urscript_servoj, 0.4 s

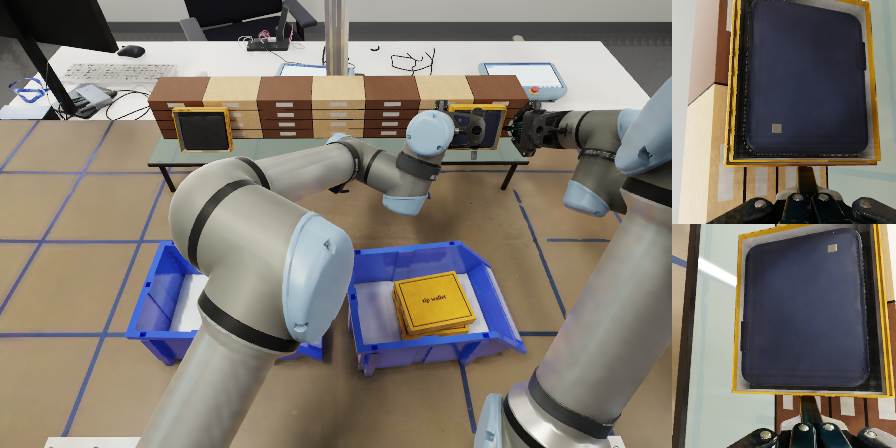R joints 62 -58 106 -182 -49 -111, 760 -417 175, 76 34 -55, 59 0 81, 0. L joints -125 -148 -59 -6 99 71, 759 -261 176, 76 -34 -55, -59 0 -81, 0. Camera 0 0 759, 62 0 -78, 0 -100 0
servoj([1.0891, -1.0068, 1.8497, -3.1820, -0.8514, -1.9350]) # right
rq_move(255) # right
servoj([-2.1827, -2.5839, -1.0380, -0.1128, 1.7364, 1.2369]) # left
rq_move(255) # left

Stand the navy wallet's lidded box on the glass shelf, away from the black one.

servoj([1.0978, -0.9963, 1.8236, -3.1449, -0.8632, -1.9496]) # right
servoj([-2.1776, -2.5960, -1.0195, -0.1315, 1.7302, 1.2200]) # left
